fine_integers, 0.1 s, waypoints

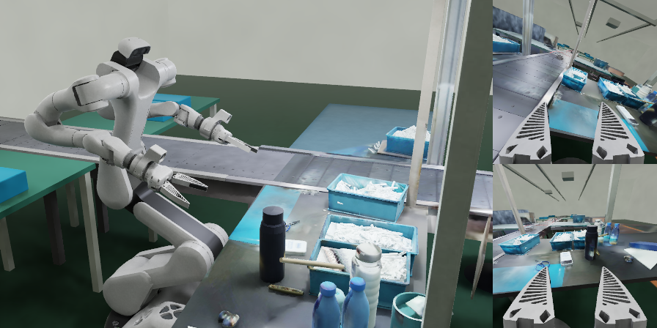R 214 -248 177, 93 3 -37, 1 -100 -4, 119. L 218 251 181, 93 -1 -36, 12 -93 34, 119. Base. Camera 913 -1547 824, -35 87 -34, 93 37 0
21420,-24758,17650,-25632,205,-17427,11863,21753,25140,18104,23836,4290,16363,11905,0,0,0

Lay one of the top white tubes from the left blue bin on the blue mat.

21415,-24759,17676,-25627,203,-17436,11863,21736,25150,18109,23837,4289,16367,11905,1382,-553,-61
